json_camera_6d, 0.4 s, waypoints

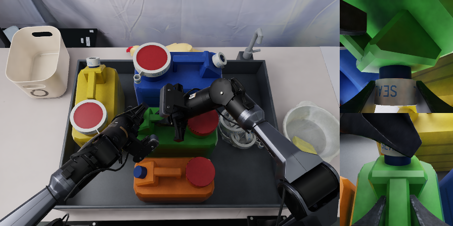R -28 17 746, -71 29 64, 0 -90 43, 22. L -105 13 734, 15 -30 94, -69 65 32, 39. Camera 920, 1 -42 -91
{"right": {"position": [-0.028, 0.017, 0.746], "rotation": [-0.700, -0.307, -0.645, 0.005, -0.905, 0.426], "gripper": 0.022}, "left": {"position": [-0.105, 0.013, 0.734], "rotation": [0.709, 0.696, 0.114, -0.689, 0.651, 0.317], "gripper": 0.039}}

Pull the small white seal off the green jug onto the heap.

{"right": {"position": [-0.026, 0.015, 0.745], "rotation": [-0.700, -0.309, -0.643, 0.010, -0.905, 0.424], "gripper": 0.000}, "left": {"position": [-0.118, 0.004, 0.718], "rotation": [0.725, 0.675, 0.138, -0.675, 0.656, 0.337], "gripper": 0.000}}
